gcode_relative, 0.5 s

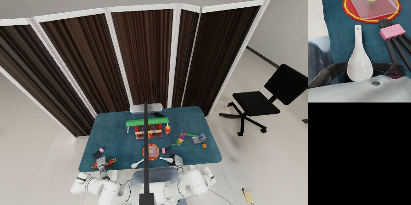R 275 -163 17, 26 72 -65, 94 -34 0, 42, tips 1 99 117, -9 132 138, -14 82 80, -29 82 69, -48 84 66. L 294 458 20, 11 -17 -98, 89 46 2, 53, tips -3 88 121, 13 133 140, 14 82 76, 29 81 63, 47 85 58. Camera -106 -20 1255, 69 -2 -73, -7 -100 -4

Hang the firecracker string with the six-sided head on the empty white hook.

T1 G91 G1 X0.0 Y0.0 Z0.0 A0.0 B0.0 C0.0 S0.0
T2 G91 G1 X0.4 Y-0.9 Z-4.9 A0.0 B0.0 C0.0 S50.5
